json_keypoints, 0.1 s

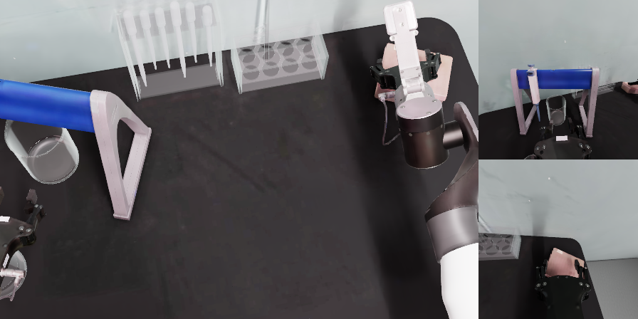R 719 -364 92, 79 -24 -57, -8 -95 29, 71. L 535 256 170, 92 -22 -32, -23 -97 -1, 40. Camera 178 -4 1002, 41 -6 -91, -15 -99 0
{"right": {"points": [624.9, -335.0, 159.9, 723.3, -320.9, 78.8, 715.6, -407.2, 105.2]}, "left": {"points": [424.3, 281.7, 208.9, 528.0, 226.7, 170.0, 541.9, 284.8, 170.8]}}

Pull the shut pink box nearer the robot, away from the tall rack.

{"right": {"points": [639.6, -335.2, 163.6, 737.5, -322.1, 81.8, 728.7, -408.5, 107.5]}, "left": {"points": [441.0, 267.0, 203.7, 543.6, 213.3, 162.5, 556.7, 264.4, 162.6]}}
